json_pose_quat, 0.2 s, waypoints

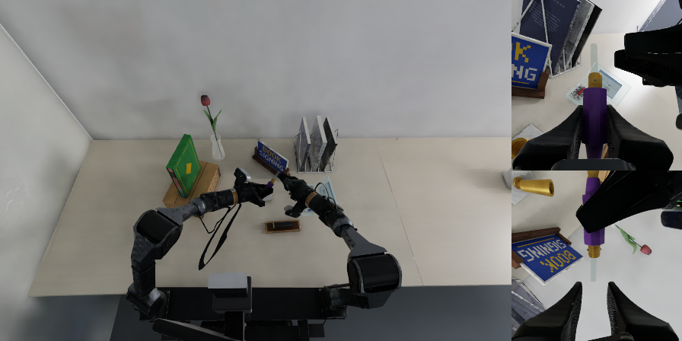R 380 -146 216, 77 55 -32, -10 60 80, 26. L 365 -87 163, 36 -88 -30, -77 -46 44, 22. Camera -100 -24 1043, 53 -2 -85, -2 -100 1
{"right": {"position": [0.380, -0.146, 0.216], "rotation": [0.403, 0.152, 0.798, 0.422], "gripper": 0.026}, "left": {"position": [0.365, -0.087, 0.163], "rotation": [0.438, 0.758, -0.278, 0.396], "gripper": 0.022}}

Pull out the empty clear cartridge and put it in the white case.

{"right": {"position": [0.376, -0.142, 0.210], "rotation": [0.402, 0.131, 0.801, 0.423]}, "left": {"position": [0.366, -0.087, 0.163], "rotation": [0.440, 0.758, -0.275, 0.396], "gripper": 0.000}}
